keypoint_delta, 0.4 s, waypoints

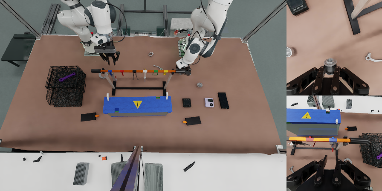R -226 729 485, -2 93 -36, -100 -2 0, 36. L 366 977 558, 6 100 7, -92 3 39, 29. Camera 1050, 0 95 31, 100 0 0

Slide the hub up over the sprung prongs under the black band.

R558493454518513552490515552 L436491507514498434462498458
